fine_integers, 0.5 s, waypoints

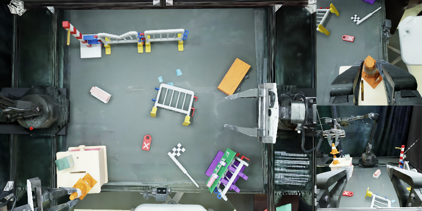R 2 -177 304, 2 100 3, 100 -2 -2, 63. L -239 249 254, 7 -77 -63, -100 -8 -2, 18. Camera 8 -8 853, 2 3 -100, 0 -100 -3
247,-17712,30439,-12041,-11662,-12254,6300,-23912,24888,25396,17698,-16485,8559,1825

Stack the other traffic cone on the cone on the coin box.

247,-17711,30440,-12033,-11649,-12256,6300,-24736,25793,25061,17454,-16665,8448,0
